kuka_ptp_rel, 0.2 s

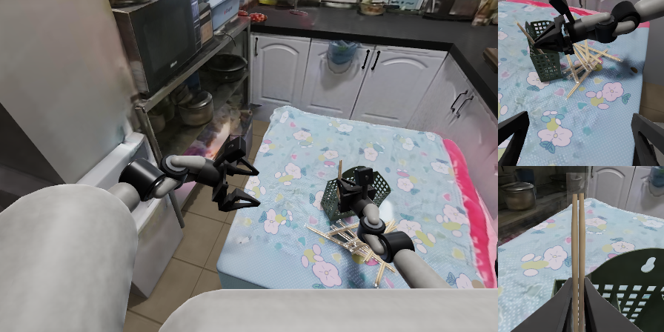R joints 15 32 -7 -99 19 -8 -6, 561 -230 153, 95 23 -19, 24 -97 4, 10. L joints 2 52 -13 -129 18 16 -64, 433 43 283, 1 -89 -45, -100 0 -1, 89. Torso joints 623. Base. Camera 64 58 730, 70 0 -71, 0 -100 0

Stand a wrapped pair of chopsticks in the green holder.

R: PTP_REL {A1 0.03, A2 -0.11, A3 0.00, A4 0.32, A5 -0.13, A6 -0.48, A7 -0.24}
R: GRIP(20.9)
